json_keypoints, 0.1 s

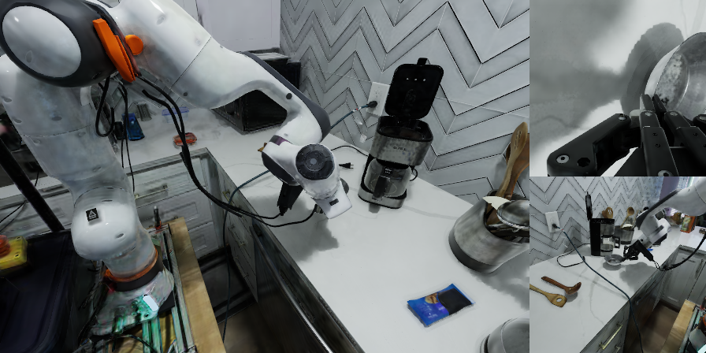R 566 -76 45, 52 40 -76, 59 47 65, 5. Camera 152 -484 515, 36 73 -57, 89 -45 -2
{"arm": {"points": [503.9, -124.4, 136.1, 558.8, -82.3, 37.3, 573.4, -70.5, 53.6]}}

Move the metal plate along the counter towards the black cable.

{"arm": {"points": [507.0, -110.2, 133.0, 560.0, -65.0, 34.8, 571.6, -55.1, 47.7]}}
